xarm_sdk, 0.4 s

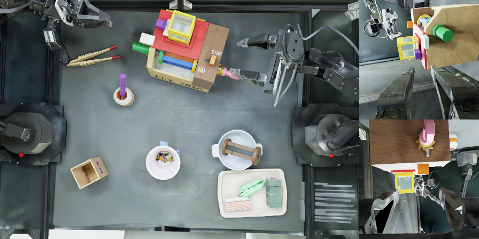R 193 -148 231, 24 91 -35, -96 27 5, 63. L 298 191 203, -28 -95 -15, 8 13 -99, 21. Camera -8 -1 910, 6 0 -100, 1 -100 0
right.set_servo_cartesian([192.8, -148.2, 231.1, 171.6, 69.5, -113.7])
right.set_gripper_position(841)
left.set_servo_cartesian([297.9, 191.3, 202.6, -98.4, 2.1, 163.5])
left.set_gripper_position(284)

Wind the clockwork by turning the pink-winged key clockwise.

right.set_servo_cartesian([175.7, -178.1, 189.0, 146.3, 77.9, -139.9])
right.set_gripper_position(850)
left.set_servo_cartesian([297.7, 191.3, 202.7, -98.4, 2.1, 163.5])
left.set_gripper_position(280)
